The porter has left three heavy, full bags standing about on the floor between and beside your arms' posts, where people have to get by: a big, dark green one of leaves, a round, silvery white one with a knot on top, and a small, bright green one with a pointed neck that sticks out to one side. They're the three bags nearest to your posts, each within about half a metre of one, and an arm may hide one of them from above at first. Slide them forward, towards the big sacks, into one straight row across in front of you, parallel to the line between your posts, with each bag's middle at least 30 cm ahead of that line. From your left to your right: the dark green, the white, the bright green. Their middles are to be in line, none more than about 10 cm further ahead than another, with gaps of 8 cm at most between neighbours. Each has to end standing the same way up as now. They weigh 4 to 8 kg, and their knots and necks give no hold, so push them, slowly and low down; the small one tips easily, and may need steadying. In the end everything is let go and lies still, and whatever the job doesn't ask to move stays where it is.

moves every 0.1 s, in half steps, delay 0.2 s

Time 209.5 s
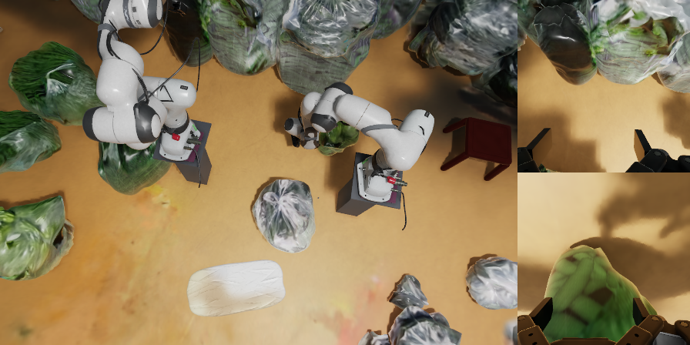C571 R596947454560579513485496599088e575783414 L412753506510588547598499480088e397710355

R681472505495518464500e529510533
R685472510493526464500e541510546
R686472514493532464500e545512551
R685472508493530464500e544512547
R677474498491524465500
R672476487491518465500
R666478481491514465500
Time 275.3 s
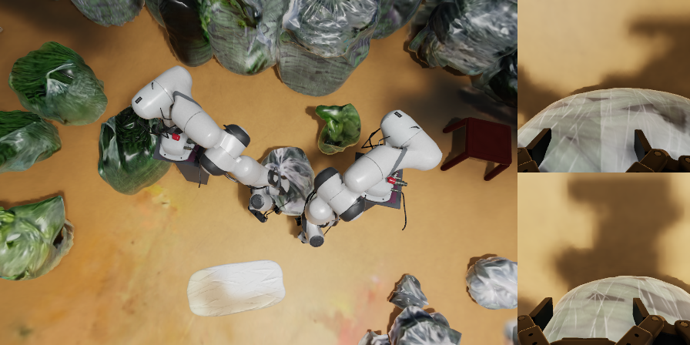C571 R572955337503586551401511488088e574784321 L522942349527595519430505572089e466779364

R468428709528508516500 L545484624521486494500
R465426699532512515500 L543486619519486494500
R457428679532512517500 L536488602515488495500
R450428658531512520500 L530488583513490496500
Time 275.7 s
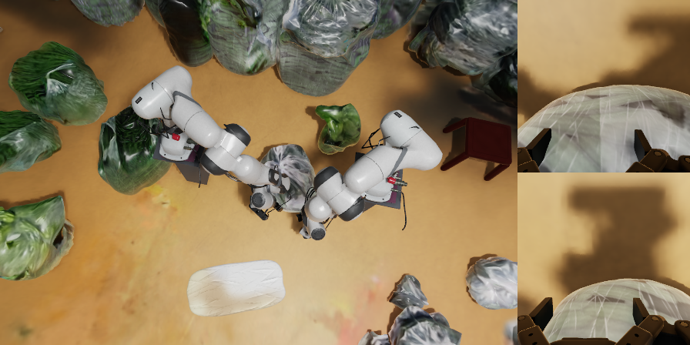C571 R575955343503587549402512487088e574784322 L524941354527594522429504570088e467779365

R445430642529512520500 L526488571511492496500
R443430635529510520500 L522490566511494496500
R443430635529510520500 L522490564511494496500
R443430635529510520500 L522490564511494496500
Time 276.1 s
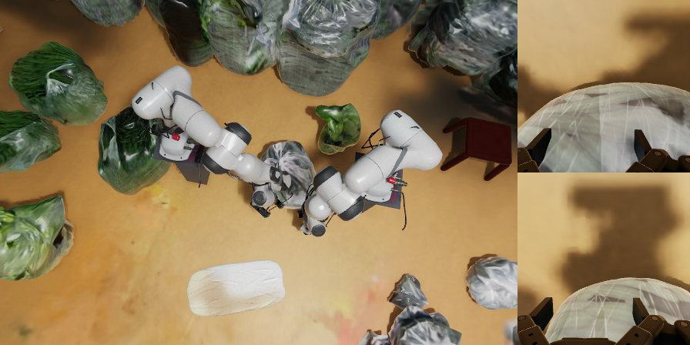C571 R576954346504586550402512487088e574784322 L525941357527593523428503569088e468778366

R443430635529510520500 L530490606511494495500e507498508
R443430635529510520500 L543486679511494495500e517502520
R443430635529510520500 L549484719511494495500e521504527
R443430628529510520500 L546484712515490495500e518506526
R443432614527508519500 L547486693521486494500
R445436594522506518500 L548488669523486493500
R447436587522506516500 L551488664524486490500e511506515
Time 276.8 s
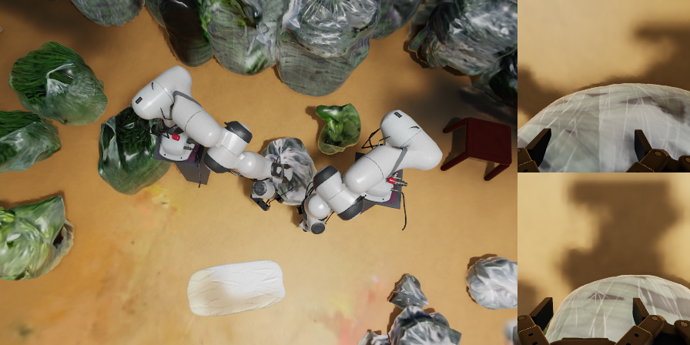C571 R575953352504585553401511490088e573784322 L525940364526595517430506571088e468778367

R447438587522506516500 L550488663524486490500
R447438585522506516500 L549488661524484490500
R448438583520506517500 L548488657524484490500
R448438583520504517500 L548488657524484490500
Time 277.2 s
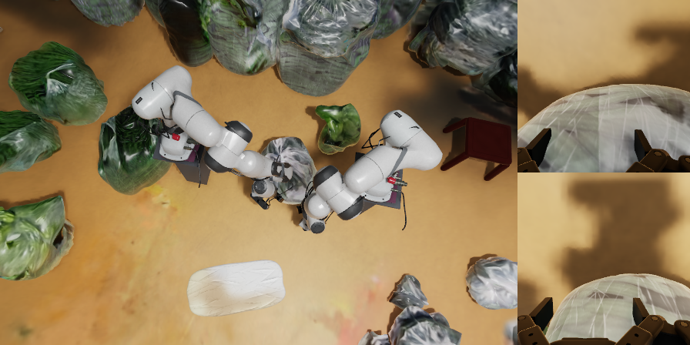C571 R575953352504584554401511490088e573784322 L525940365526595517431506572089e469778367

R448438583520504517500 L548488657524484490500
R451440605520504517500e495464491 L550488656524484490500
R459436653518504518500e502476487 L550488656524484490500
R466430701518504518500e509486481 L550488656524484490500
R465428699520504517500e509486481 L549488654524484490500
R461430686526506517500e504486486 L545490645522486491500
R456428685529508518500e503486491 L538492624519488492500
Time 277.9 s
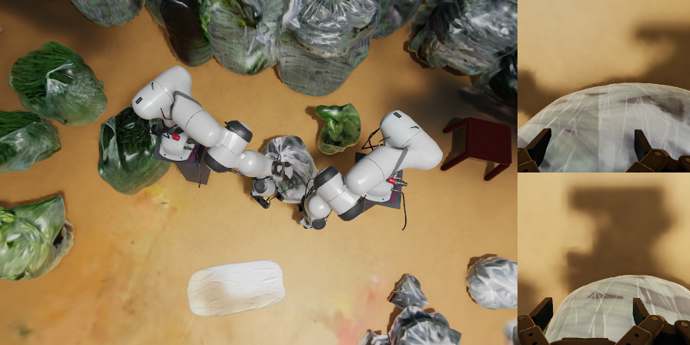C571 R576953357503587549401511487088e574784321 L526940369526594519430505571089e469778367

R453430667529510520500e500484492 L536492610519490492500e507506510
R452430665531510520500 L537492608517490493500
R450430658531510520500 L534492603517490493500
R448432650531510520500e496480495 L531494595515492493500
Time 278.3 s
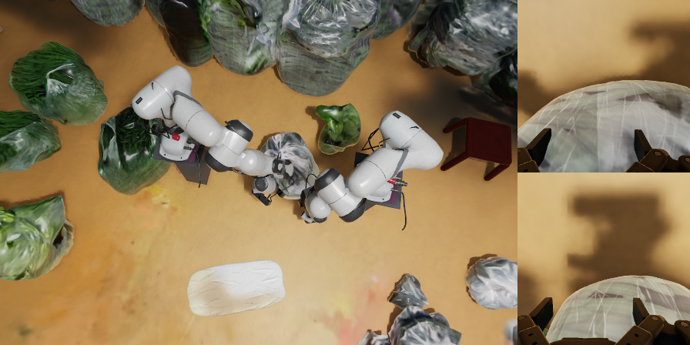C571 R578952362503587549401511487088e575785320 L527940373527594522428504570089e469778368

R447432648531510520500 L531494593515492493500
R447432648531510520500 L531494593515492493500
R447432648531510520500 L531494593515492493500
R447432648531510520500 L531494593515492493500
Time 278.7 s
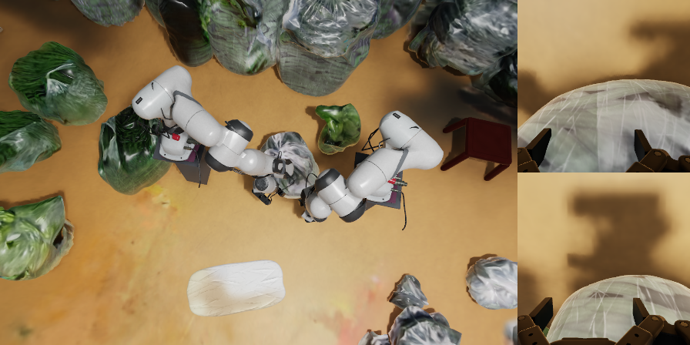C571 R578952362503587549401511487088e575785320 L527940373527594522428504570089e469778368

R447432648531510520500 L531494593515492493500
R447432648531510520500 L534496632517492493500e507516515
R447432648531510520500 L539492703517492493500e504536520
R447432646531510520500 L539494701517492493500e504536520
R449434639529510518500 L541490730520490492500e503544522
R450436624527508519500 L544492712525490492500e505538522
R451438620526508517500 L548488709526490490500e503536518
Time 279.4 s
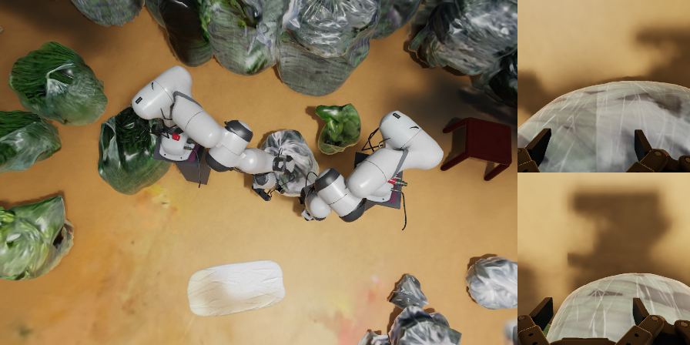C571 R577952365503586551401510488088e575785320 L527940377526595518428506570088e469780368

R450438618526508517500 L549488707526490490500
R451440611524508518500 L548488697530488489500e506528519
R451440607524508518500 L549488692530486489500
R452442603524508516500 L549488686530486489500
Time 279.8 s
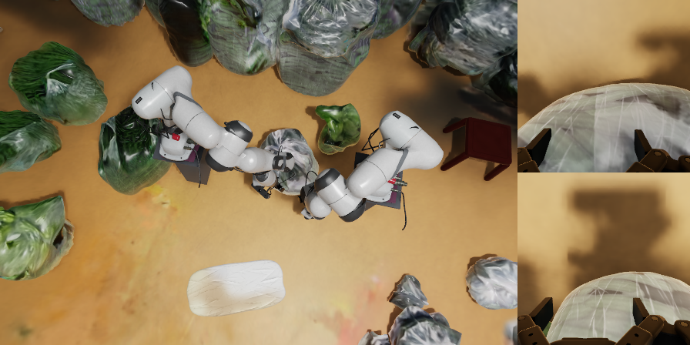C571 R577951368503586552401510488088e575785321 L526940379525595516430507571089e469781368

R453442594522506516500 L551490679530486489500e508522519
R453442594522506516500 L550490677530486489500
R453444594522506516500 L550490675530486489500
R453444592522506516500 L549490673530486489500
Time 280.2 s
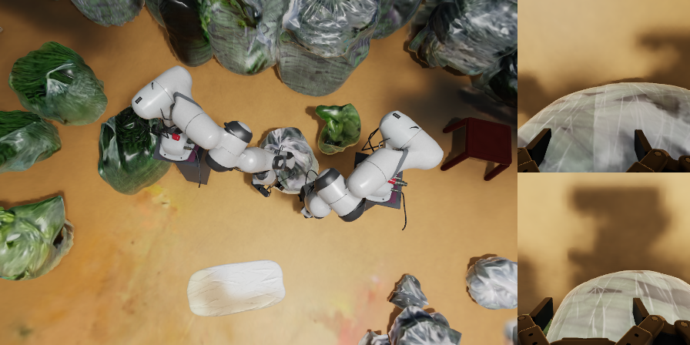C571 R577951369502585552401510489088e575785321 L526939381525595516430506571089e469781368

R452444590522506516500 L500500500500500500500
R452444590522506516500
R452444590522506516500 L500498500
R452444590522506516500
R452444590522506516500
R452444590522506516500 L508496548508496498500e498506499
R452444590522506516500 L526488632520490492500e494518500
R452444590522506516500 L537480675528488489500e492524500
R452444590522506516500 L536480673528488489500e492524500
R454444589522506516500 L536480673528486489500
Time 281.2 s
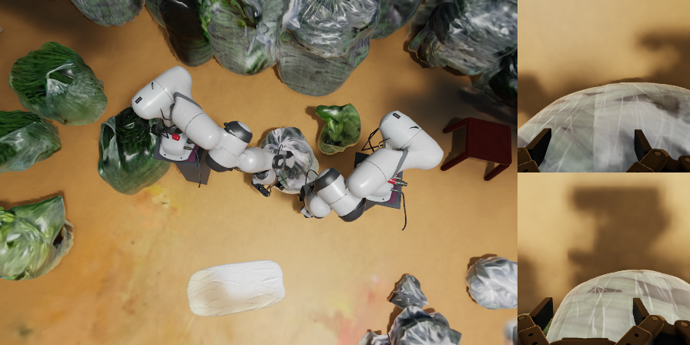C571 R577951369502585553401510489088e575785321 L526939381525595516430507571089e469781368

R455446585519506515500 L538482666528486489500
R457446584519506515500 L540482665526486488500e500518508
R456446582519506515500 L540480664526486488500
R456446582519506515500 L540480664526486490500
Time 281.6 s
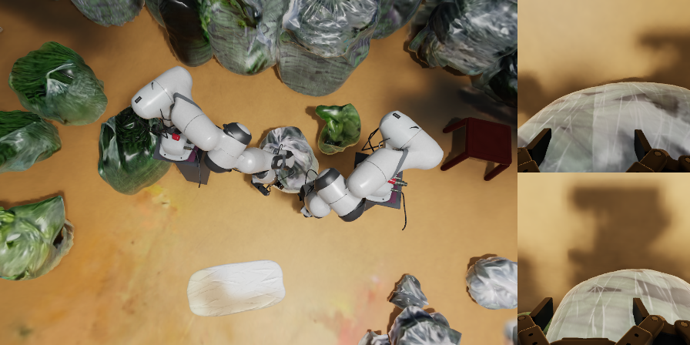C571 R576951370502585553401510489088e575785321 L526939382525595516431507572089e468782367

R456446582519506515500 L540480664528486489500
R456446582519506515500 L540480664529486491500
R456446582519506515500 L540480664529486491500
R457446586519506515500e500480492 L540480664529486491500
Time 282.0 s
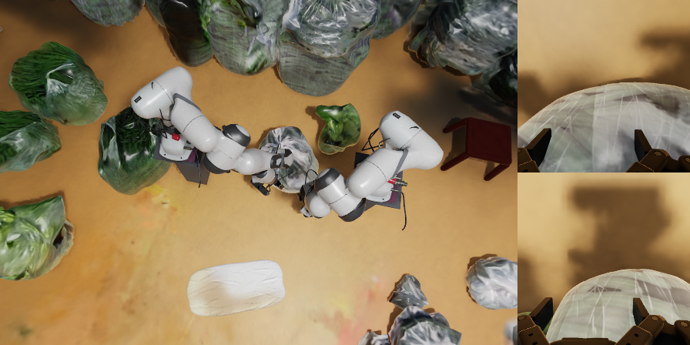C571 R576950370502585553401509489088e575786321 L526939382526595515431507572089e467783366

R456448595518504518500e503486489 L540480664529486491500
R454450610515504521500e509498487 L540480664529486491500
R456448629513504521500e516510483 L540480664529486491500
R458444649514504519500e523522480 L539480662529486491500
R459438667518506518500e528530481 L539482655527486492500
R460432677522506516500e528532483 L536484646524486490500
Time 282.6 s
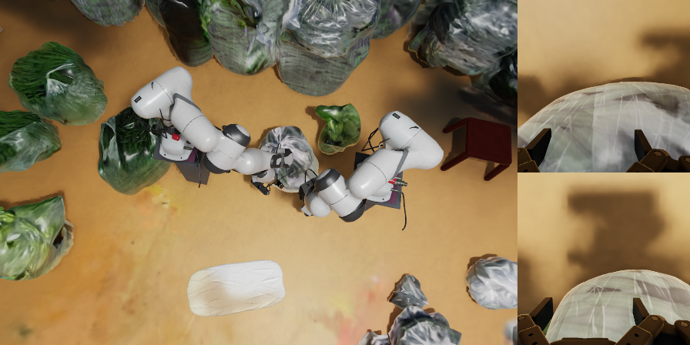C571 R577950372500587550401508487088e576787320 L526939385526595517430507571089e467783367

R458428678524508516500e525530486 L532486632522488491500
R456428668526510515500e518522490 L530488616520490492500
R450430651526510517500e513512494 L525490603519490494500
R448434637527510519500 L524490591517492495500
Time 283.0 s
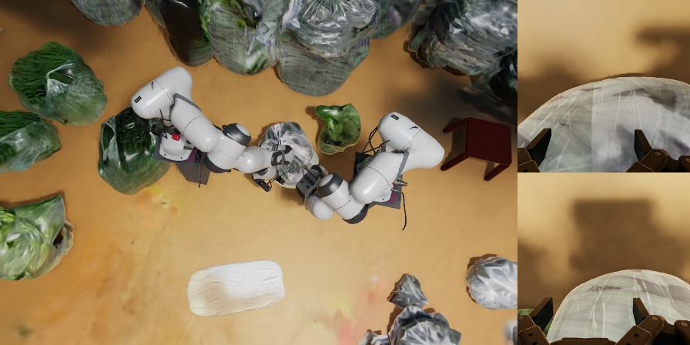C571 R579949380501587549401509486088e580791318 L528938392527594521429505570089e467783367

R446434632525508520500 L522492585515492493500
R446434630525508520500 L521492583515492495500
R448434629525508520500e499496498 L521492581515492495500
R448434629525510520500 L521492583515492495500
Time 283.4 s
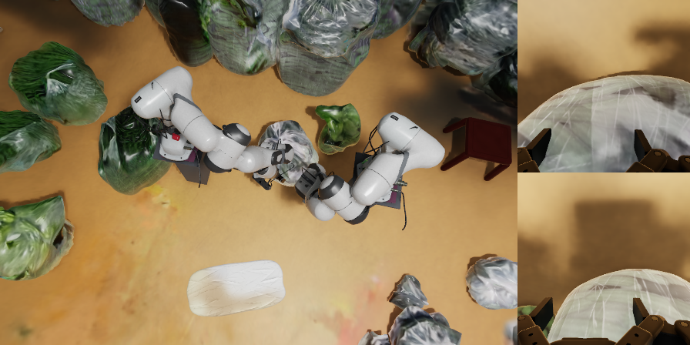C571 R579948381502587549401509486088e581793318 L528938393527594522428504570088e467783367

R448434629525510520500 L521492583515492495500
R448434629525510520500 L521492581515492495500
R448434629527510519500 L521492581515492495500
R448434629527510519500e506502494 L524492620515492495500e505522517
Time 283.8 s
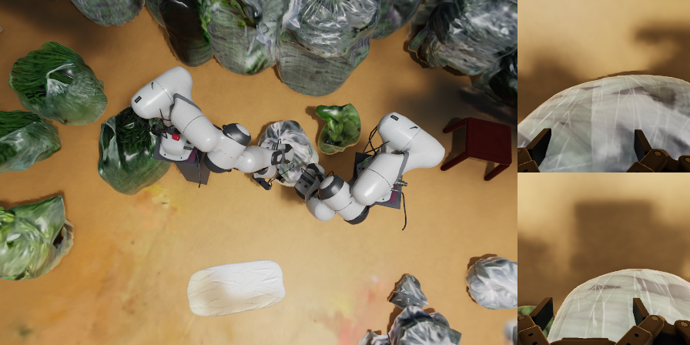C571 R579949381502587549401509486088e581793317 L528938393527594522428504570088e467783367

R448434629527508519500e505500494 L526490687515492495500e506550532
R448434629526508517500 L528486720515492495500e506562540
R448434625524508518500 L530488713519492494500e505558538
R450434622524508518500 L532486714519492492500e505558536
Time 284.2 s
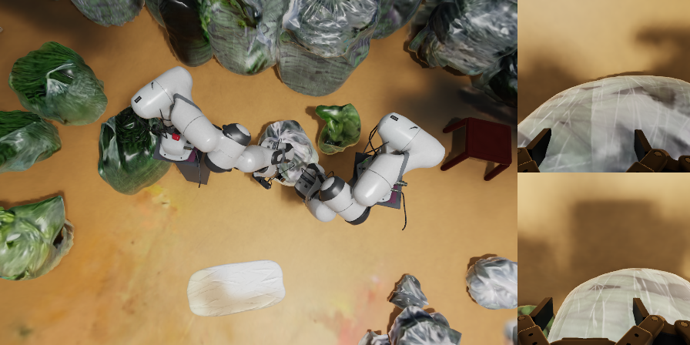C571 R578948382501587550401509487088e582794317 L528938394526594520428505570088e468784368

R450434622524508516500e498494499 L534486711519492492500
R452436615522508516500 L534486701526488490500
R455438604521508514500 L540486691530488489500e506536527
R455438604521508514500e497492497 L539486689530488489500
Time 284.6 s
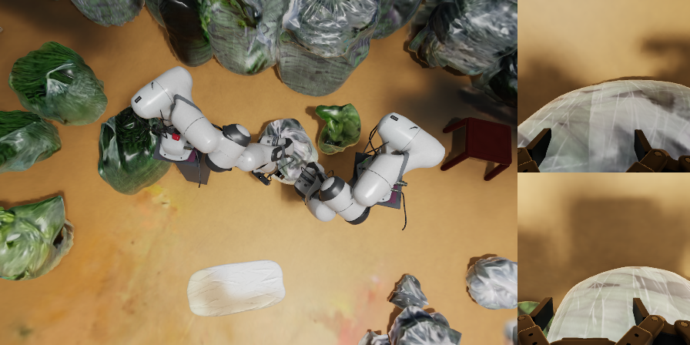C571 R578948384501586551401508487088e582794317 L527938396525596516429507570089e467787369

R456440601519508515500 L538486685530488489500
R457440597519506515500 L539486681531488491500
R457442591519506513500e499490496 L537486675531488491500
R456442587517506516500e500490494 L538486670531488491500
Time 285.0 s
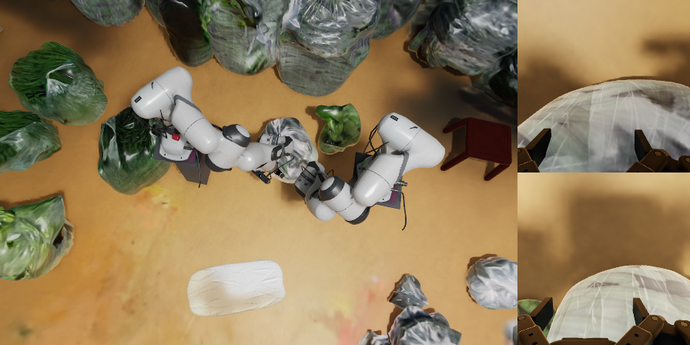C571 R578948386501585552401508488088e582794317 L527938399525596515430508571089e467787369

R456442587517506516500 L538486670531488491500e508526525
R456442587517506516500 L538486670531488491500
R455444585517506516500 L537486669531488491500
R455444585517506514500 L537486669530488489500
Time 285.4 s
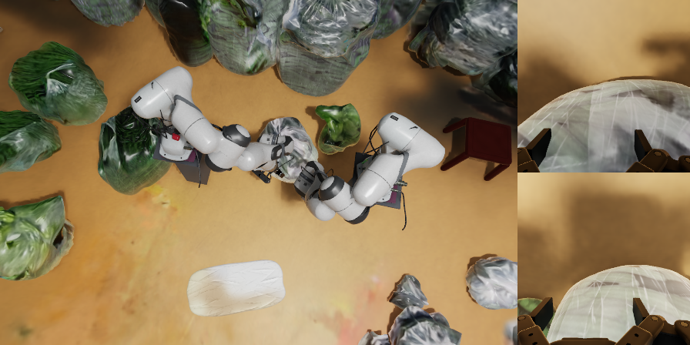C571 R578947387501585552401508488088e582794318 L527938399525596515430507571089e467788369

R456444582517506514500 L536488665530488489500
R456444582517506514500 L538488664530488489500
R456444582517506514500 L538488664530488489500
R456444582517506514500 L535488667530486489500e507524523
R456446581517506514500 L529488671531486491500e506524521
R456446581517506514500 L526486674531486491500e506524521
R456446582517506514500 L526486674531486491500e506524521
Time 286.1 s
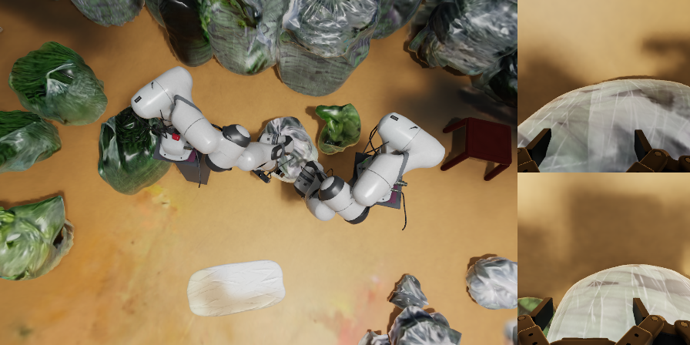C571 R578947387501585552401508488088e581794318 L527938400525595515430507571089e467788369

R456446582517506514500 L526486674531486491500
R456446581517506514500 L526486674531486491500
R456446582517506514500 L526486674531488491500
R456446582517506514500 L526486674531486491500
R456446582517506514500 L526486674531488491500
R456446581517506514500 L526486674531488491500
R456446581517506514500 L526486674531488491500
R456446581517506514500 L526486674531488491500
R459444592519506513500e498492499 L526486674531488491500
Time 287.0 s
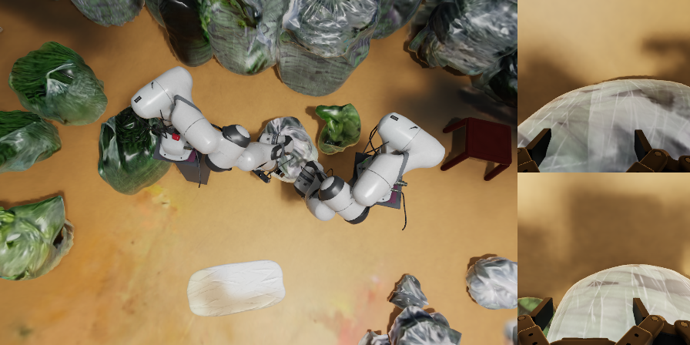C571 R578947387501585552401508488088e581794318 L527938400526595515430507571089e467788369

R463442618519506513500e470484526 L526486674531488491500
R467442650518506511500e440472562 L526486674531488491500
R465442678517508514500e412462602 L526486674531488491500
R462446690514510517500e400454629 L526488666529488491500
R500500500500500500500 L525488664529488491500
